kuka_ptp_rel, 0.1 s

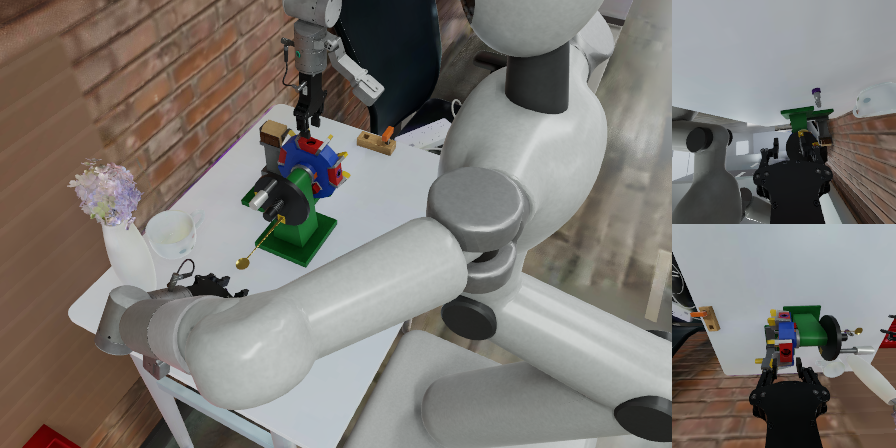R joints 126 23 -127 -94 17 -34 64, 413 -88 261, 4 0 -100, -2 100 0, 34. L joints -88 56 127 -69 120 31 65, 397 238 118, -9 -79 -61, 99 -15 5, 39. Camera -76 710 983, 32 -60 -73, -88 -47 0

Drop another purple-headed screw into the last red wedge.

R: GRIP(33.7)
L: PTP_REL {A1 0.57, A2 -1.46, A3 0.00, A4 1.77, A5 -0.15, A6 -1.32, A7 -0.70}
L: GRIP(38.6)
